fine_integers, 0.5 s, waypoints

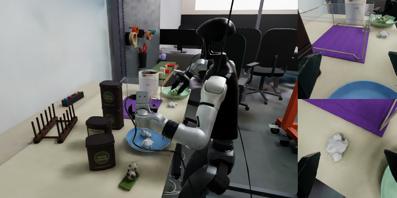R 228 -276 86, 55 39 -74, 55 -83 -3, 85. L 286 108 140, 33 -93 -16, -94 -33 0, 85. Camera -10 859 506, 31 -87 -38, -94 -34 0
22823,-27643,8627,-26165,-7658,-9967,8492,28635,10843,13968,15917,-11356,13522,8468

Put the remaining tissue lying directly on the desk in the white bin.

20606,-25902,5960,-26021,-8833,-9440,8540,28643,10852,13983,15920,-11359,13529,8465
